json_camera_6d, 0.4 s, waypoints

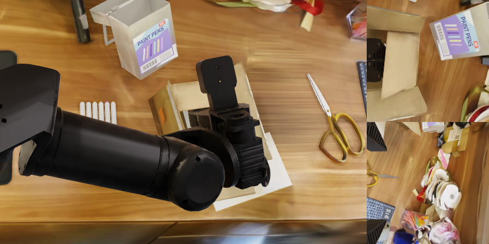R 463 -10 785, -48 -51 72, 88 -35 33, 108. L 33 -14 878, -23 -14 96, 96 -21 19, 0. Camera 863, 25 -35 -90
{"right": {"position": [0.463, -0.010, 0.785], "rotation": [-0.082, -0.789, -0.609, 0.876, -0.349, 0.334], "gripper": 0.108}, "left": {"position": [0.033, -0.014, 0.878], "rotation": [-0.171, -0.968, -0.181, 0.959, -0.206, 0.195], "gripper": 0.000}}

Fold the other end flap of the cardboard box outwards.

{"right": {"position": [0.463, -0.010, 0.785], "rotation": [-0.082, -0.789, -0.609, 0.876, -0.349, 0.334], "gripper": 0.108}, "left": {"position": [0.036, -0.060, 0.846], "rotation": [-0.170, -0.967, -0.190, 0.961, -0.206, 0.185], "gripper": 0.000}}
